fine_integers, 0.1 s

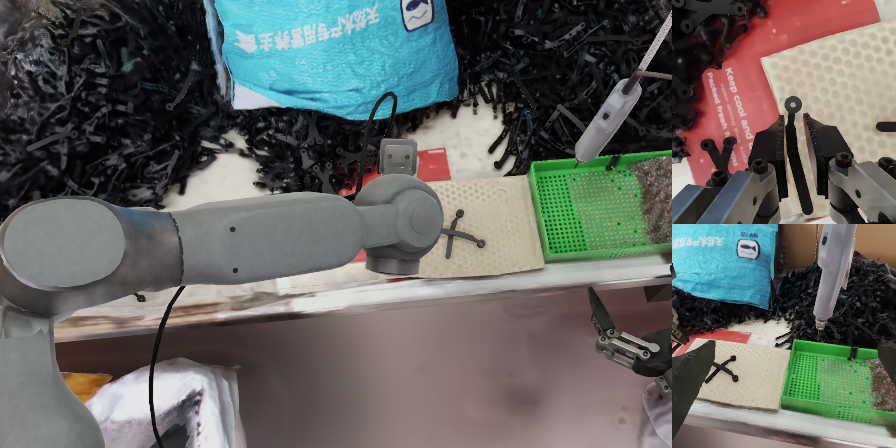R 425 -328 232, 93 27 -26, 28 -96 1, 100. L 575 -66 61, 39 -3 -92, -9 -100 0, 12. Camera 101 5 1143, 39 1 -92, 1 -100 0
42471,-32846,23193,-23481,-3474,-17929,10040,57544,-6605,6056,30580,-1314,6256,1169

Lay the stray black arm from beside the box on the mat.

42471,-32845,23192,-23481,-3475,-17929,10040,58182,-8065,5686,30733,-361,6273,0
